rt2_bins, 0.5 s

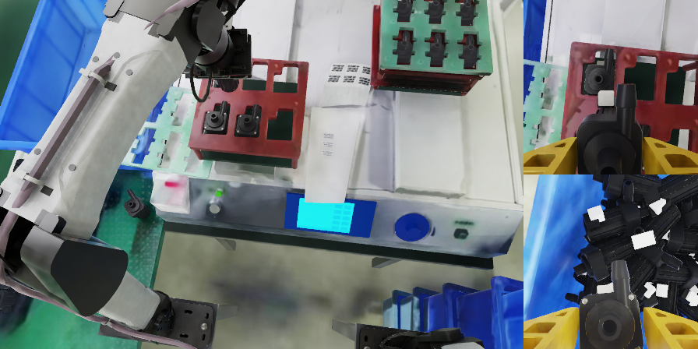R 72 -493 397, 6 -30 -95, -96 -26 2, 41. L 397 138 401, 44 6 -90, 11 -99 -1, 39. Camera 54 6 880, 32 9 -94, 13 -99 -6

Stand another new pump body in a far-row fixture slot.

0 119 116 87 161 138 116 255 153 112 114 127 134 118 255
